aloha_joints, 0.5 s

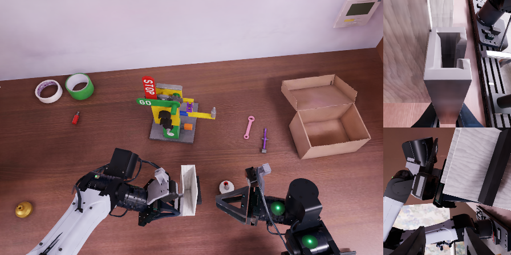R joints 8 31 15 0 -64 78, 162 -70 223, 28 95 -12, -7 -10 -99, 34. L joints -20 78 46 -50 55 56, 170 43 147, -20 -80 -56, -94 0 34, 13. Camera -1 1 919, 47 -3 -88, -9 -100 -2
[-0.355, 1.369, 0.810, -0.876, 0.957, 0.980, 0.14, 0.139, 0.535, 0.266, -0.005, -1.123, 1.357, 0.36]

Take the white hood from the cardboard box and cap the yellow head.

[-0.294, 1.271, 0.739, -0.825, 1.134, 1.268, 0.00, 0.140, 0.536, 0.265, -0.011, -1.122, 1.344, 0.36]
